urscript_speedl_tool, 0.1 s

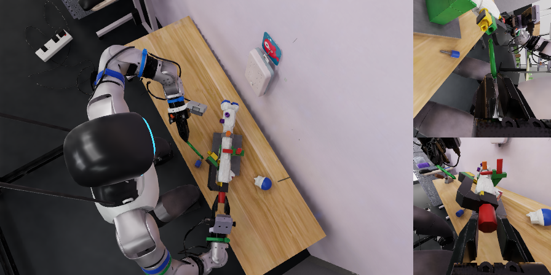R 48 963 69, 8 15 99, 99 7 -9, 22. L -65 911 254, 23 49 -84, -16 -83 -53, 7. Camera 1067, 0 96 27, 100 0 0

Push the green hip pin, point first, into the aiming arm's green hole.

speedl(in_tool([0.000, 0.000, 0.000, 0.00, 0.00, 0.00]), a=5) # right
rq_move(255) # right
speedl(in_tool([0.002, 0.003, -0.001, 0.00, 0.00, 0.00]), a=5) # left
rq_move(255) # left
